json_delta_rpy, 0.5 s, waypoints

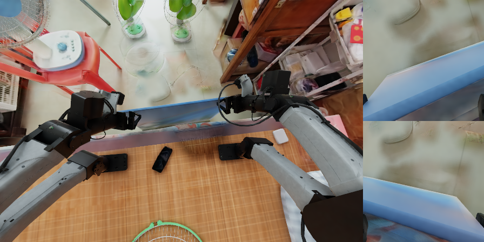R 221 -258 409, 40 38 -83, 27 -92 -29, 98. L 190 179 408, 39 -35 -85, -26 -93 26, 98. Camera 42 -13 920, 20 -6 -98, -9 -100 4

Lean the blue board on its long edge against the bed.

{"right": {"position": {"x": -64.3, "y": 10.7, "z": 5.0}, "rotation": {"roll": -0.1, "pitch": 1.8, "yaw": 8.7}}, "left": {"position": {"x": -40.7, "y": -6.4, "z": 5.0}, "rotation": {"roll": 2.5, "pitch": 0.4, "yaw": -3.6}}}
